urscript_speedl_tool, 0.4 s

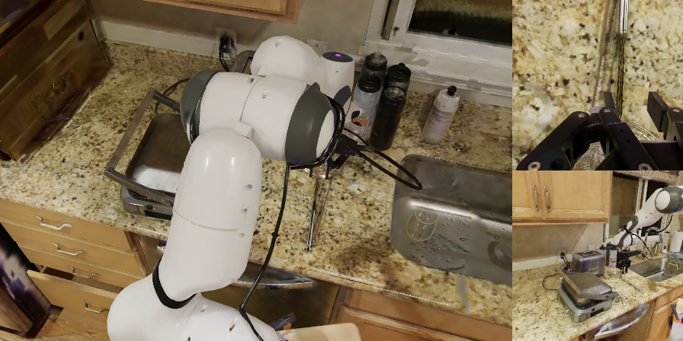R 171 955 796, -3 99 -16, -98 -1 17, 38. Camera 1046, 0 77 64, 100 0 0

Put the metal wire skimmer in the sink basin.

speedl(in_tool([0.000, 0.007, 0.000, 0.01, 0.02, -0.03]), a=5)
rq_move(145)
